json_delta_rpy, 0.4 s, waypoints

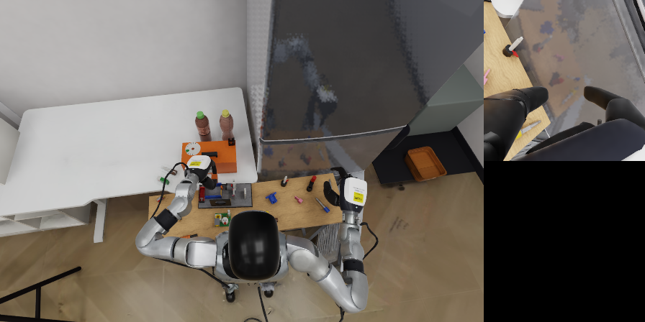R 281 -314 220, 77 38 -51, 63 -35 69, 44, tips -19 94 191, -20 152 199, -18 101 111, -38 101 107, -57 105 101. L 334 131 131, 3 -47 -88, 100 -1 3, 21, tips 10 102 189, 12 139 193, 12 102 112, 31 108 109, 50 113 101. Camera -112 24 1120, 46 -1 -89, -3 -100 -1

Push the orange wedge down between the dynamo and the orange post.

{"right": {"position": {"x": -0.4, "y": 0.8, "z": 0.2}, "rotation": {"roll": -0.2, "pitch": 0.3, "yaw": 0.3}, "grip": 0.48, "thumb": {"thumb_x": 0.0, "thumb_y": 0.5, "thumb_z": -0.2}, "index": {"index_x": 0.0, "index_y": -0.1, "index_z": 0.0}, "ring": {"ring_x": 0.0, "ring_y": 0.0, "ring_z": 0.1}}, "left": {"position": {"x": 7.3, "y": -24.2, "z": -14.0}, "rotation": {"roll": 0.8, "pitch": -1.5, "yaw": 0.8}, "grip": 0.00, "thumb": {"thumb_x": 0.0, "thumb_y": -0.1, "thumb_z": 0.0}, "index": {"index_x": 0.0, "index_y": -0.4, "index_z": -0.2}}}
